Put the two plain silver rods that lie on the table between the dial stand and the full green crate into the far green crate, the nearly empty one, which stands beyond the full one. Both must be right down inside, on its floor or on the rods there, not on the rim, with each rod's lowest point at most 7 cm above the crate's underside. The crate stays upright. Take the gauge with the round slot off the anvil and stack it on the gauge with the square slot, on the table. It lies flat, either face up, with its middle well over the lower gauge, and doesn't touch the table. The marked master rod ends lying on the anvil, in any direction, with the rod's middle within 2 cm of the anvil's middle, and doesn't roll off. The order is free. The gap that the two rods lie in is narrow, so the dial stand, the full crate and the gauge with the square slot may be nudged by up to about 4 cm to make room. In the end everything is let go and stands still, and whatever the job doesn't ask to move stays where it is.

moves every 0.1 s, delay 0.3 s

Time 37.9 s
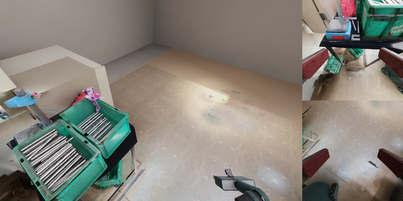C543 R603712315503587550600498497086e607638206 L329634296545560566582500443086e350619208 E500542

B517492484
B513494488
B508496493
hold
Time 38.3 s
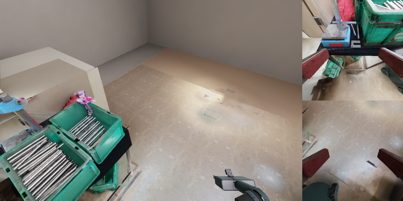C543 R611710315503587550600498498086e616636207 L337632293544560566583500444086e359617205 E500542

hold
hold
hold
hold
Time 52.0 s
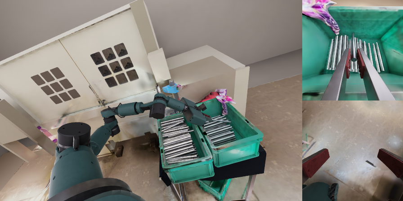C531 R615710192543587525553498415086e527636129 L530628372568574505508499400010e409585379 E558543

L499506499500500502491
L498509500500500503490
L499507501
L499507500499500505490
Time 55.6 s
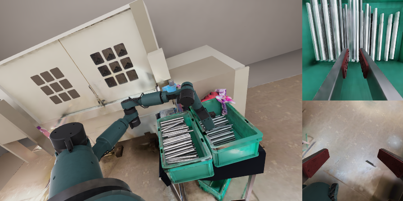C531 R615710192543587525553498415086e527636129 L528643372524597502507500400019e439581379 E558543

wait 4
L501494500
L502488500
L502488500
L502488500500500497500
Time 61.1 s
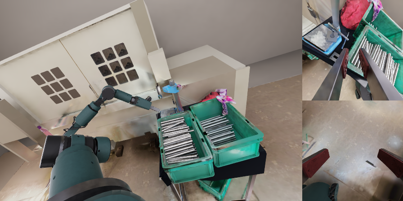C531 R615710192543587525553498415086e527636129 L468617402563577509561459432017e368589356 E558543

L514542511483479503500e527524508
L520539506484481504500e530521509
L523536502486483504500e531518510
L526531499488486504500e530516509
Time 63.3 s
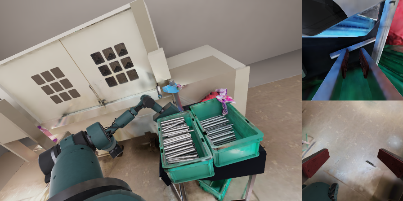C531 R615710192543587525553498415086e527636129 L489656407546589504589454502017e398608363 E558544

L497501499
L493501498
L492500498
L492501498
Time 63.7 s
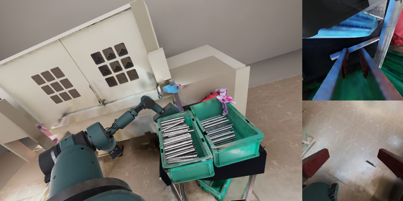C531 R615710191543587525553498415086e527636128 L489656407547588504588453502016e397609362 E558544

L492501498
L493501498
L495501498
L496501498
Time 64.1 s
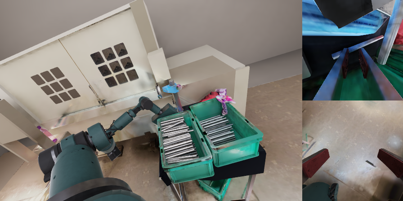C531 R615710191543587525553498415086e527636129 L486656406547588504588453502016e395609361 E558544

L495501499
L495500499
L497500499
hold
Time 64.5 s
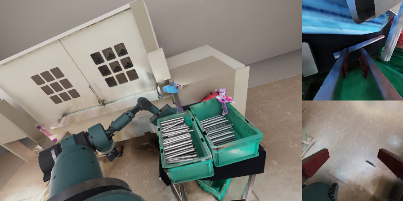C531 R615710192543587525553498415086e527636129 L484656406547588504588453502016e393609360 E558544

hold
L499496500
L499492500
L500490500
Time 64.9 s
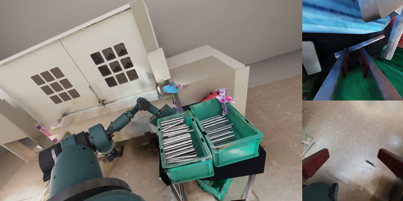C531 R615710192543587525553498415086e527636129 L483656406547588504588453502016e393609360 E558544

L500490500
L501494500
hold
hold
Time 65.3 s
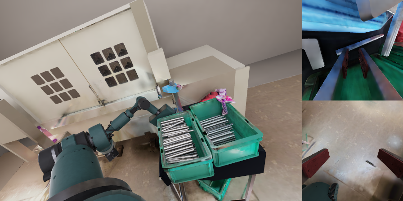C531 R615710192543587525553498415086e527636129 L482654405546589503589454502016e392608360 E558544

hold
hold
L491498503501501501500e495496501
L471491508505506503500e480488499
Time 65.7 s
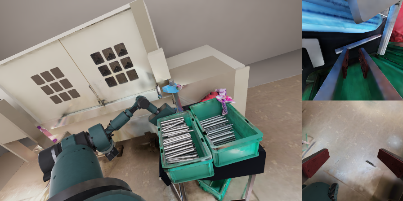C531 R615710192543587525553498415086e527636129 L483653405546589504589454502016e390606360 E558543

L452481511510511505500e466478496
L445472510513516507500e460471495
L452469505514519508500e464467497
L467472499512518507500e472470498
L482482497507512505500e484480500
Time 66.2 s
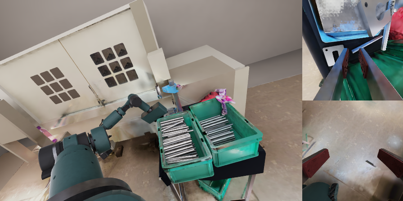C531 R615710192543587525553498415086e527636129 L463642410541591510590462477016e380598360 E558543

L494493499503504502500e495492501
hold
hold
hold
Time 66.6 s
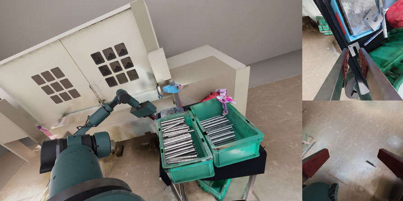C531 R615710192543587525553498415086e527636129 L456636410538592513587470461016e373591359 E558543

hold
Le500500500
L500501500500502500500e500501500
L500503499500504499500e500503499
L501504499500505498500e500504497
L501505499499506498500e501506497
L501505498500507497500e501508495
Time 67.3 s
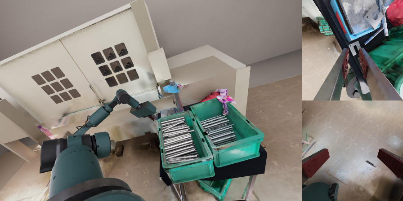C531 R615710192543587525553498415086e527636129 L457636410538592512586470458016e373591359 E558543

L502506497500509496500e500509493
L502508497500510495500e501509494
L503507498501510494500e501511492
L504507497502511493500e502512492
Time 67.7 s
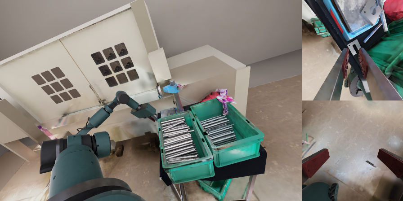C531 R615710192543587525553498415086e527636129 L457639409543590507579466449016e373594357 E558543

L505508497502512492500e503512492
L505508497503512492500e504513492
L506508497504512491500e504513491
L507508497504512490500e505514491
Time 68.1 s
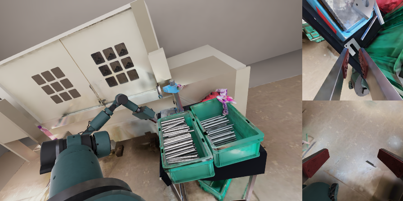C531 R615710192543587525553498415086e527636129 L459642408553585501565460435016e373599354 E558543

L508507497505511489500e505514490
L508506497506511489500e505514489
L508506497507511488500e507514490
L509506497508510488500e507514489
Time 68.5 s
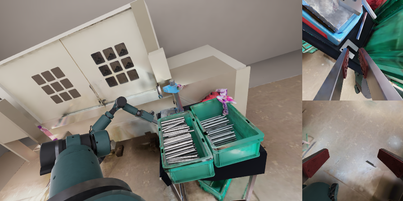C531 R615710192543587525553498415086e527636129 L462646406566575495543457421016e376605349 E558543

L509506498509508488500e507514489
L509505498509508488500e508514489
L509505498509507488500e509513490
L510504499510506488500e509512490
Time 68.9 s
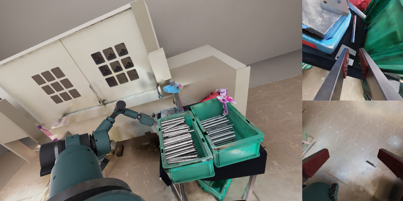C531 R615710192543587525553498415086e527636129 L465648405576564493525461411016e378610345 E558543

L509504500510505488500e509512490
L508503500510504489500e509511491
L508504500511503490500e508510490
L508503500511502490500e509510491
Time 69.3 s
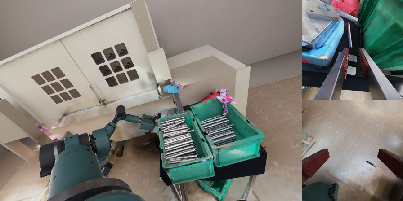C531 R615710192543587525553498415086e527636129 L469650404586550493509472405016e381616341 E558543

L507503500509502491500e509509492
L506503500508501492500e508507494
L505502501508500493500e507507494
L505502500507500495500e507506495
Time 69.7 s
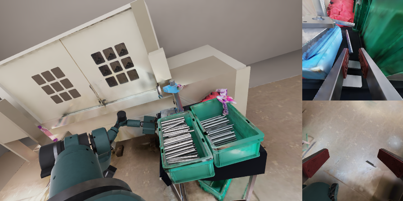C531 R615710192543587525553498415086e527636129 L472652405593538497502486401016e385620337 E558543

L505502500506500496500e506505496
L503501501505500496500e504503497
L502501501504500497500e503502498
Le502502499
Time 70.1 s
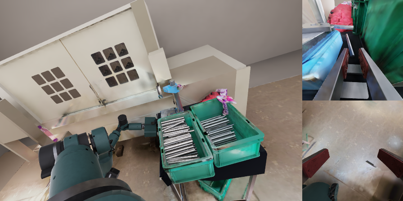C531 R615710192543587525553498415086e527636129 L474653405596529500501497400016e387622334 E558543

Le501501499
hold
hold
hold
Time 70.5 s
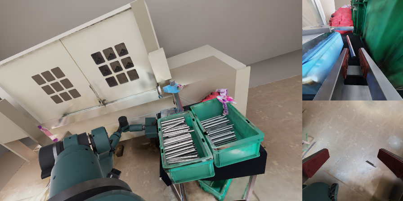C531 R615710192543587525553498415086e527636129 L474653405596527501501499400016e388623334 E558543

hold
L503501500
L506503500
L506503500
L504503500
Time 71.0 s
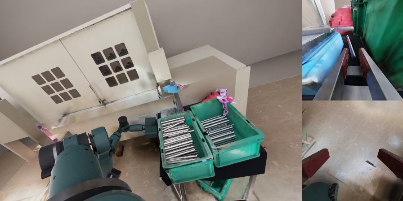C531 R615710192543587525553498415086e527636129 L474653405596527501501500400016e389623334 E558543

L503503500
L503503500
L503503500500501500500
L502503500
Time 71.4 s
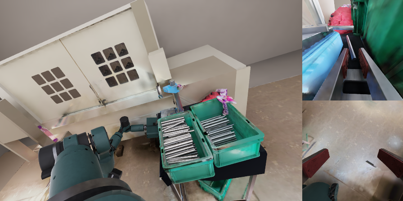C531 R615710192543587525553498415086e527636129 L476654405596527501501500400016e390624334 E558543

L502503500
L502503500
L502501500
L501501500
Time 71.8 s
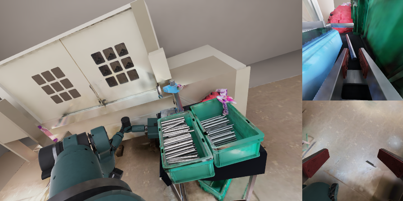C531 R615710192543587525553498415086e527636129 L478656405596527501501500400016e391624335 E558543

L500502500
L500503500
L501503500
L501502499
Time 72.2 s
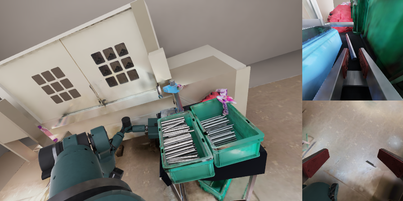C531 R615710192543587525553498415086e527636129 L478656405596527501501500400016e391624335 E558543

L500502499
L500502500
L501502500
L501503500
